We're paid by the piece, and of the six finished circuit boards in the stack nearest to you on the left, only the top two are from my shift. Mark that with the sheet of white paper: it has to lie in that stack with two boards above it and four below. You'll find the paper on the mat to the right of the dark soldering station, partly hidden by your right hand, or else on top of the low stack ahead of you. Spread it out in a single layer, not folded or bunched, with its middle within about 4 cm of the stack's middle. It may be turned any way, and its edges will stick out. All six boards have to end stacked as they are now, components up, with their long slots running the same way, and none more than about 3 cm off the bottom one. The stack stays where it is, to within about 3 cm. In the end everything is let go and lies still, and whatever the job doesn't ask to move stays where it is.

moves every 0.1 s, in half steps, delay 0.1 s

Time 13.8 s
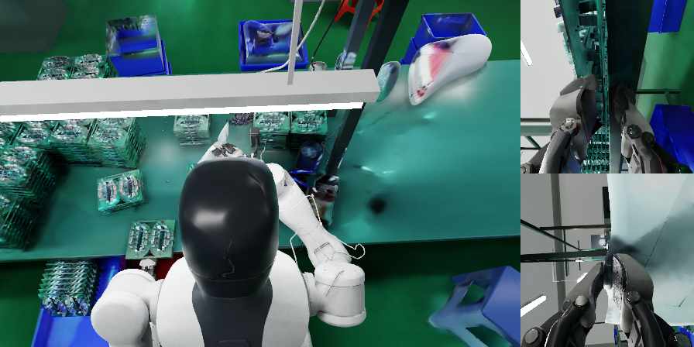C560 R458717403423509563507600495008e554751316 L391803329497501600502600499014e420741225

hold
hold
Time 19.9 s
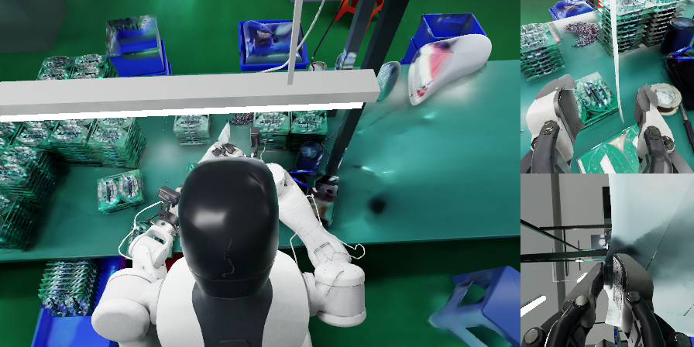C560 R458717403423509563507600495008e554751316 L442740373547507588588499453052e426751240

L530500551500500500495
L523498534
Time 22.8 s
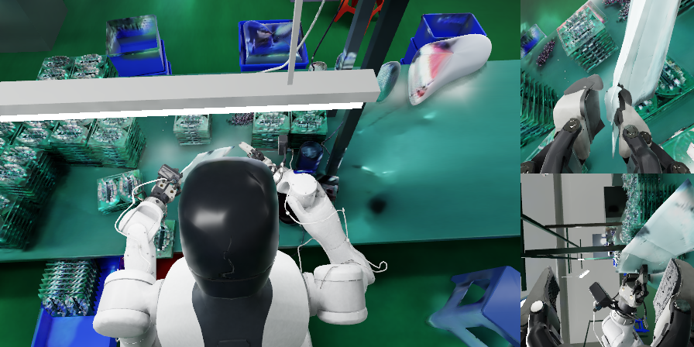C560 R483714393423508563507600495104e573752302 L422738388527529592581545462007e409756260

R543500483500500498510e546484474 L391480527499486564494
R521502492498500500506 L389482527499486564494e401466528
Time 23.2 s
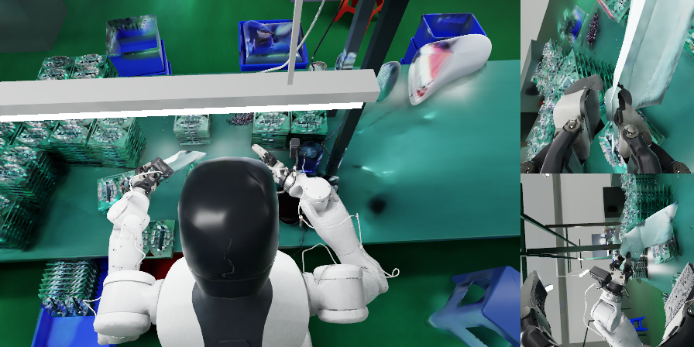C560 R491714390423509563507600495119e580750297 L400735394502536593556577469007e392751266

Re514490503 L393488527497486564494
Re516488503 L393490527497488560494
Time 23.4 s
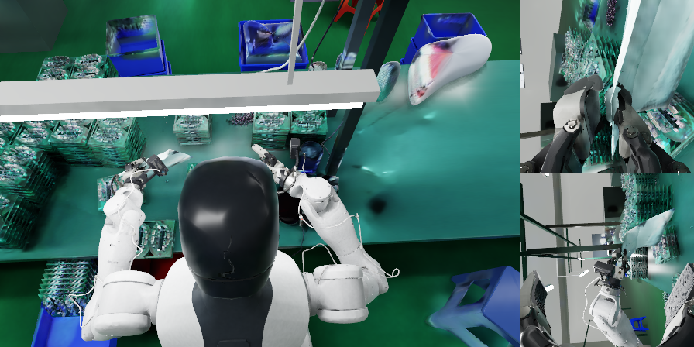C560 R491714390423509563507600494119e581750297 L388733397488536593538588471007e384746268

L391492529497488556494e429442512
L383496533497492534494e439446509
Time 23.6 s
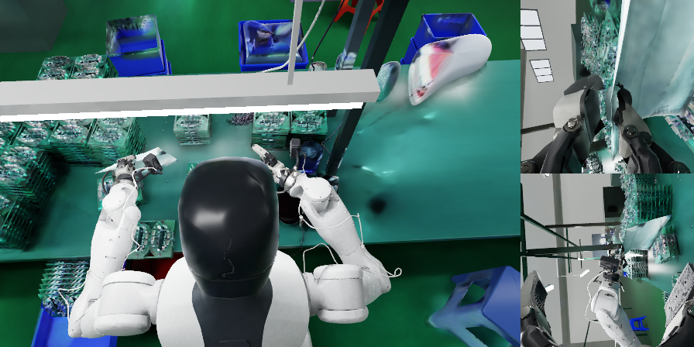C560 R491714390423509563507600494119e582749298 L378732400477532592519594472007e377741269

L383504535497498510494
L381506533
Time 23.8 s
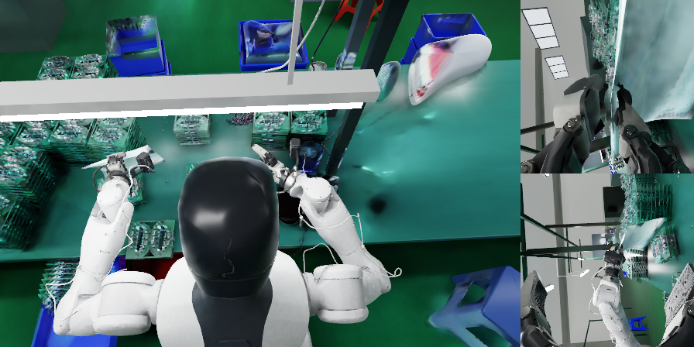C560 R491714390423509563507600494119e582749298 L367733403474531591511595471007e371736271

L387508529
Re516488505 L416528515
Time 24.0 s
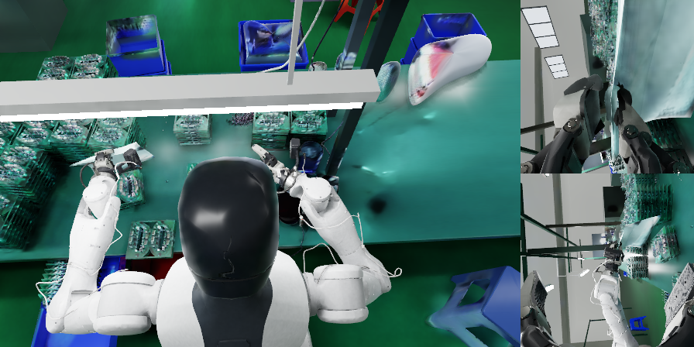C560 R491714390423509563507600494119e582749298 L356733407474531591511595471007e368733272

Re518486505 L440546501
L477578482
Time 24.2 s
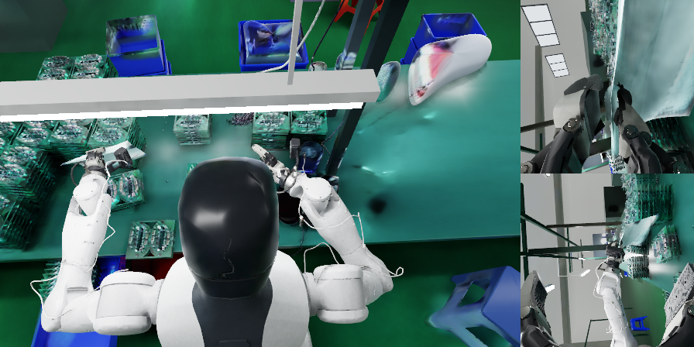C560 R491714390423509563507600494119e583748298 L349735408473530591511595472007e367731272

L497598468
L514602455
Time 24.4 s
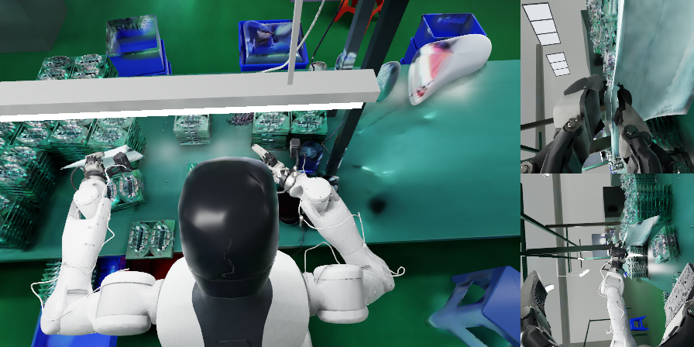C560 R491714390423509563507600494119e584748298 L347742406472529591511596472007e368732269

L514592447
L519582439
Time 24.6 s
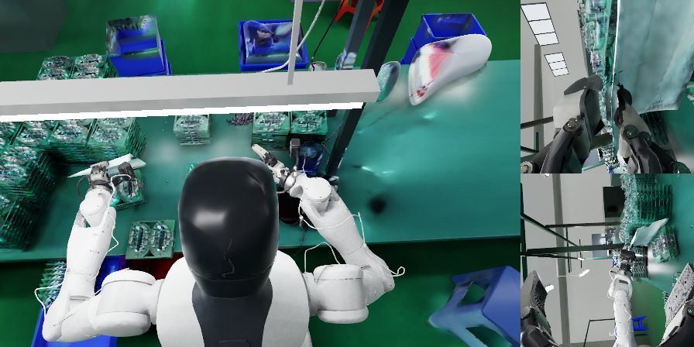C560 R491714390423509563507600494119e584748298 L348752402472530591511595472007e369733265

L519576433
Re512490503 L521574434
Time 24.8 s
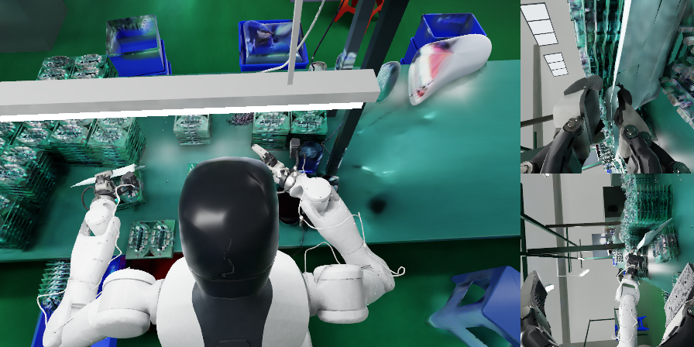C560 R491714390423509563507600494119e584747298 L350760396472530591511595472007e371734259

Re512490503 L521574437
L520568445
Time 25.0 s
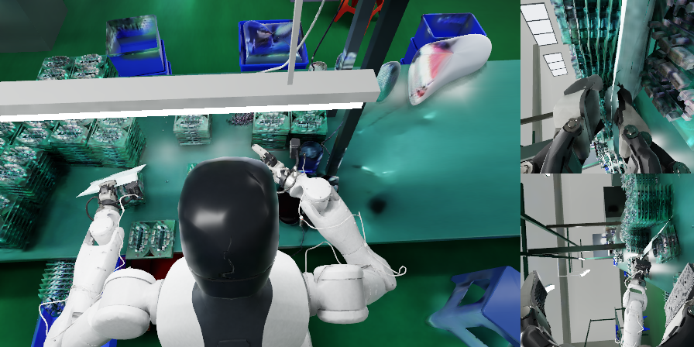C560 R491714390423509563507600494119e585747298 L352766390472530591511595472007e373735254

L520566453
L517564459
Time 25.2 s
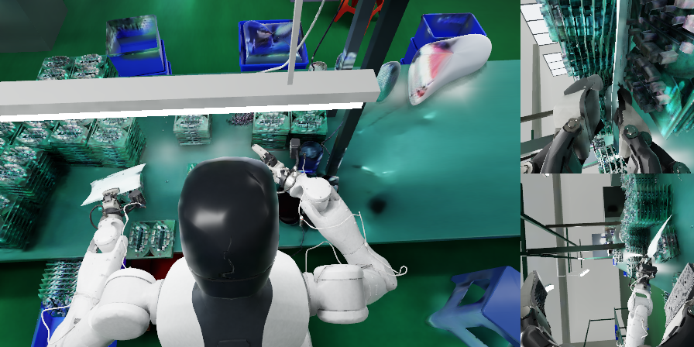C560 R491714390423509563507600494119e586746298 L354772385472530591511595472007e375735250

L517566461
L513552469
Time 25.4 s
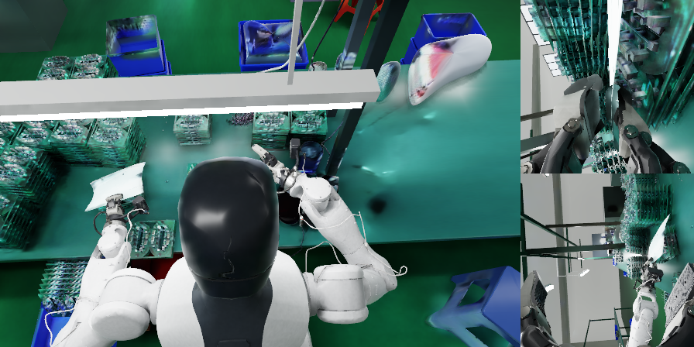C560 R491714390423509563507600494119e586746298 L356778381472530591511595472007e376736248

L510538479
L503518490
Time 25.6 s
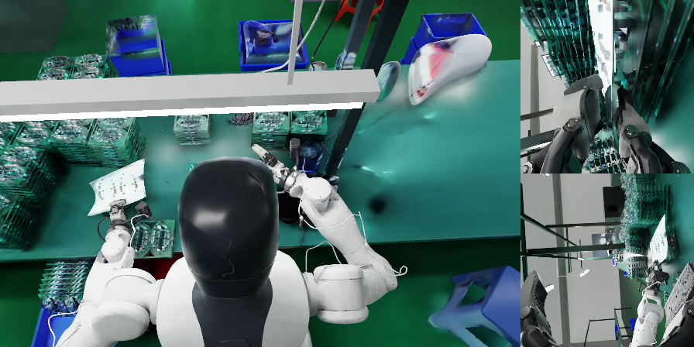C560 R491714390423509563507600494119e586746298 L357783379472531591511595471007e378736247

L500508494
L498502496
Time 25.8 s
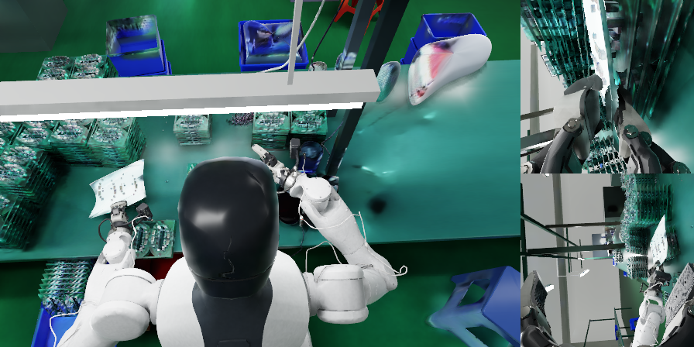C560 R491714390423509563507600494119e586746299 L357784378472531591511595471007e378737246

hold
hold
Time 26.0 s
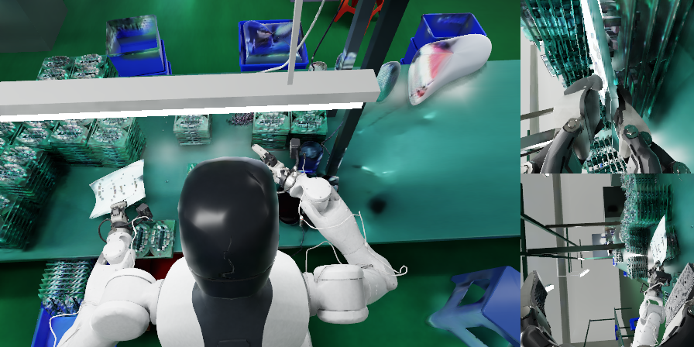C560 R491714390423509563507600494119e586746299 L357784378472531591511595471007e378737246

hold
hold
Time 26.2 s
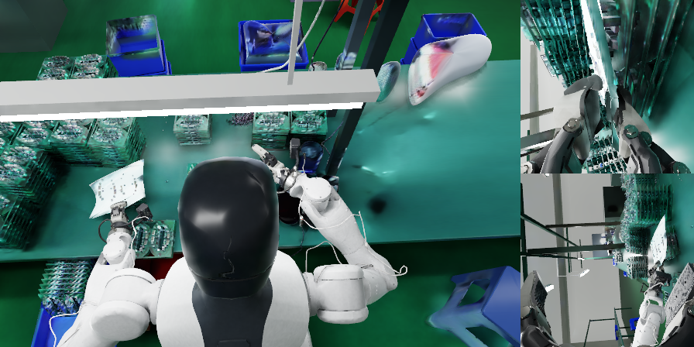C560 R491714390423509563507600494119e586746299 L357784378472531591511595471007e378737246

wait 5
L500500500500500500540
L500500500500500500540
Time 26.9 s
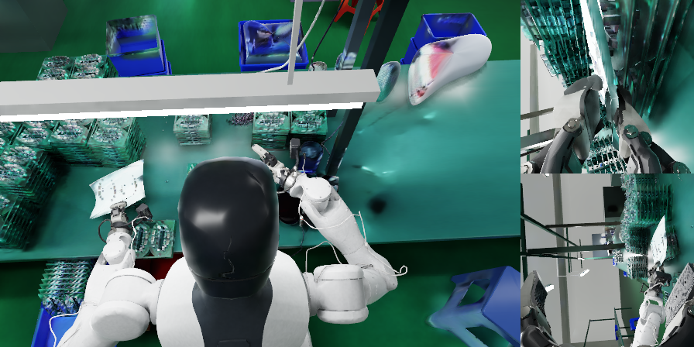C560 R491714390423509563507600494119e586746299 L357784378472531591511595471011e378737246

L500500502500500500535
L500500502500500500516
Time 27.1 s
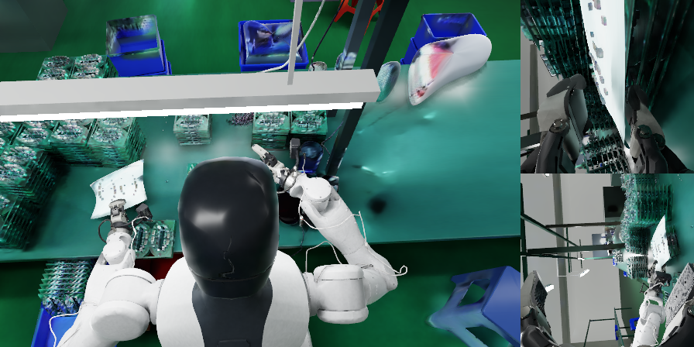C560 R491714390423509563507600494119e586746299 L357784378472531591511595471040e378737246

L500500500500500500505
hold
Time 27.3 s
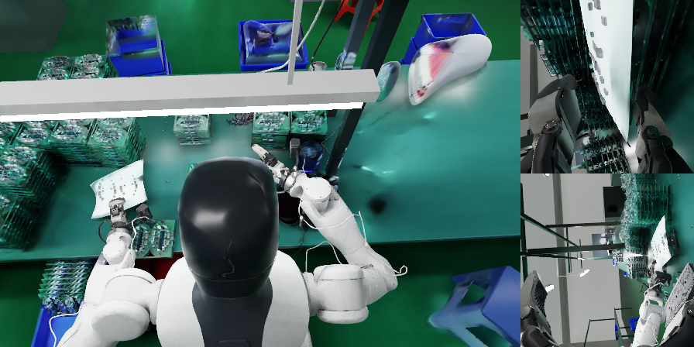C560 R491714390423509563507600494119e586746299 L357784378472531591511595471050e378737246

hold
hold
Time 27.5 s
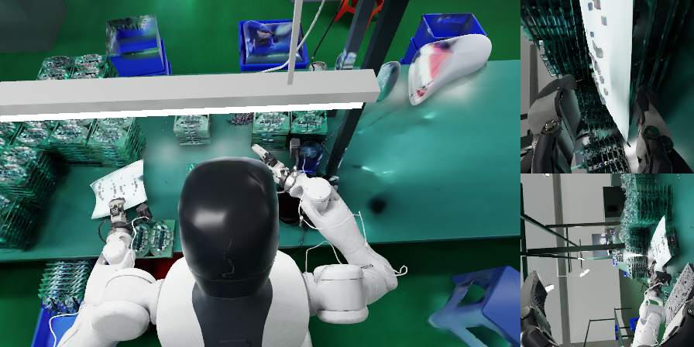C560 R491714390423509563507600494119e586746299 L357784378472531591511595471050e378737246

L505500490
L508500481
L514500455
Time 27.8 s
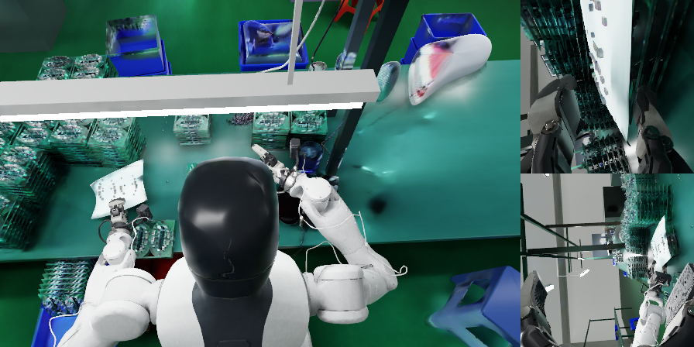C560 R491714390423509563507600494119e586746299 L358784377473531591511595471050e378736245

L519498433
L527496410504506502492
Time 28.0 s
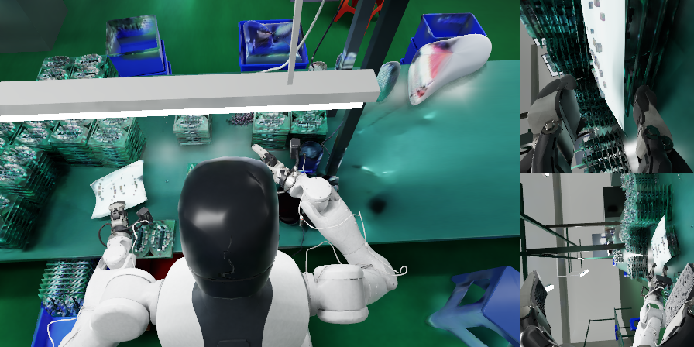C560 R491714390423509563507600494119e586746299 L359784372473531591511595471050e379734241

L532492396510514503492
L536496382510518503485
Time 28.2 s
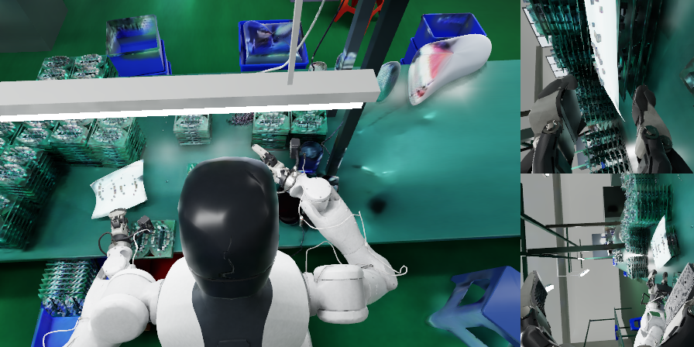C560 R491714390423509563507600494119e586746299 L363782363475527593509596475046e380730234

L536496377510518503489
L534496374510518501483
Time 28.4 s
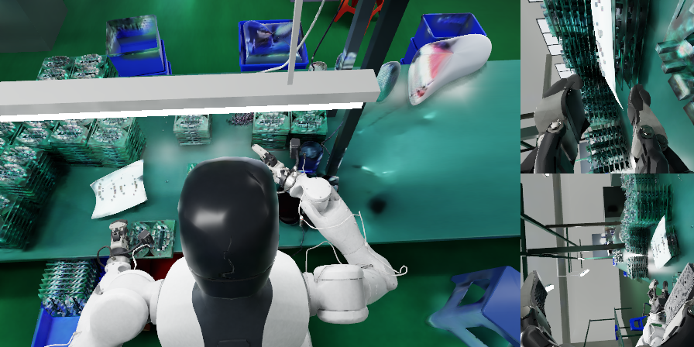C560 R491714390423509563507600494119e586746299 L367781352482522596507598479037e382723226

L534496374510518501488
L535506384508516503485
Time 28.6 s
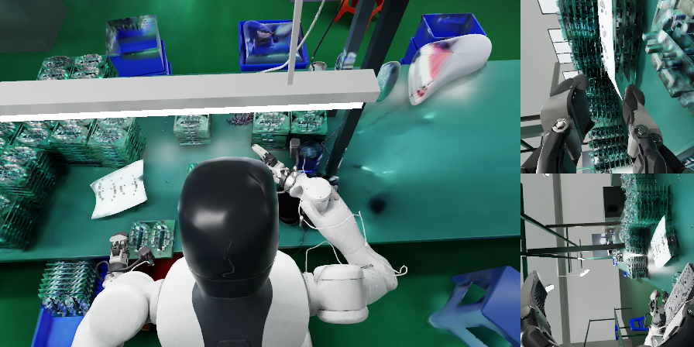C560 R491714390423509563507600494119e586746299 L371779340489516598505599484027e384717219

L539520395508514503490
L548550422506508502494
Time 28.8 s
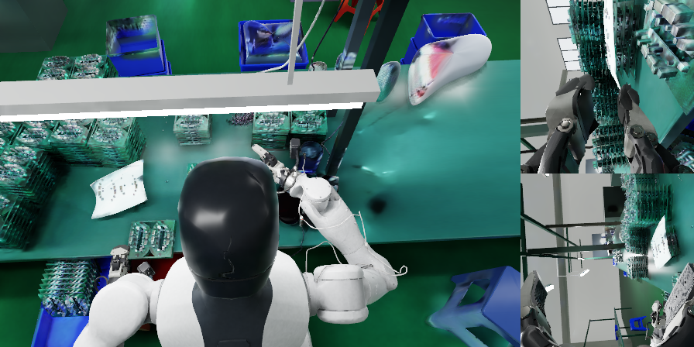C560 R491714390423509563507600494119e586746299 L375779329495512599503599488018e386713215

L557578442e571550486
L559580465502498498500e581568496
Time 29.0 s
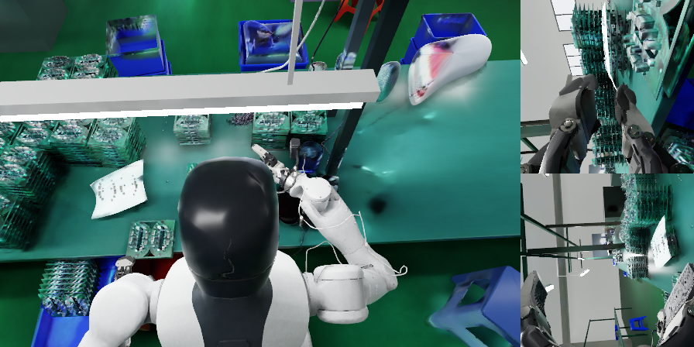C560 R491714390423509563507600494119e586746299 L380785321497511599501599489015e391715214

L552574474504496498500
L538564499
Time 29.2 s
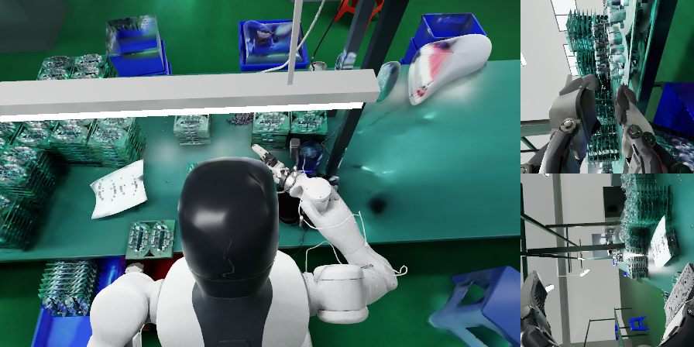C560 R491714390423509563507600494119e586746299 L386792318497510599501600490015e399721213

L528558520
L516536527e536546523
